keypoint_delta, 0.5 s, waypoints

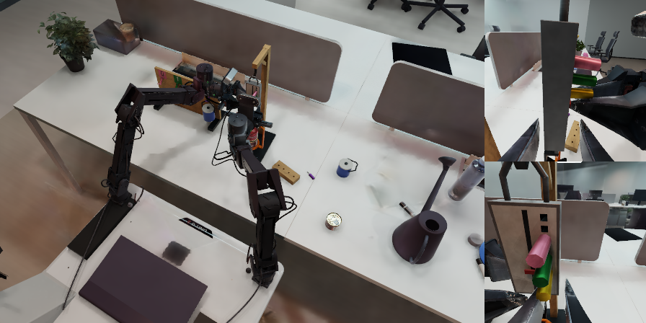R 50 900 932, 38 4 92, 93 -3 -38, 20. L 23 909 967, 92 2 -39, -39 -6 -92, 38. Camera 1189, 0 80 60, 100 0 0

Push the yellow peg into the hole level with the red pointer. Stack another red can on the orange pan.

R501494499498494500498495500 L500498500499500498502497506
